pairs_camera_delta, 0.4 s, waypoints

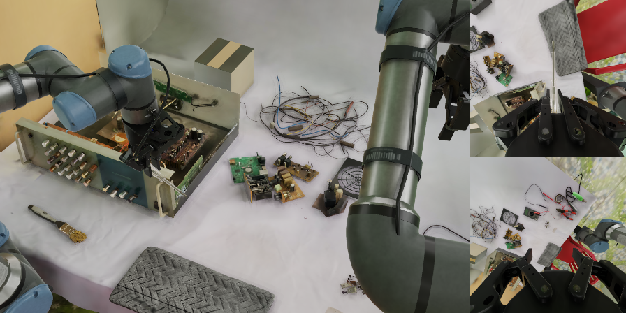R 370 -61 1241, -18 73 66, 4 68 -74, 87. L -182 26 1490, 5 67 74, -69 56 -46, 18. Camera 1307, 0 -74 -68

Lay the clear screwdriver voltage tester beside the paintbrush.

R: position x=+0 y=+0 z=+0 grip=+1 | L: position x=-89 y=-63 z=-24 rotation rx=+1.3 ry=-3.6 rz=-5.0 grip=-18
